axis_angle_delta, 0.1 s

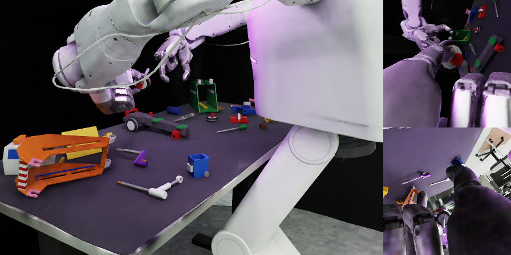R 454 3 191, -43 28 -86, -61 -79 5, 45, tips -43 -67 202, -40 -121 200, -18 -75 99, 1 -78 91, 19 -87 80. L 390 246 206, -24 -97 -5, 50 -8 -86, 14, tips -40 84 193, -39 106 194, -17 75 101, 3 76 93, 21 82 84. Camera -227 922 338, 54 -80 -26, -83 -56 0

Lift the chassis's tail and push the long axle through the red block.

right position: 0.0 0.1 -0.6; rotation: -0.22 -0.75 0.63 3.0; gripper: 4.8; thumb: 0.0 -0.1 0.0
left position: 0.0 1.3 0.0; rotation: 0.98 -0.15 -0.15 3.2; gripper: 0.0; index: 0.0 0.0 0.0
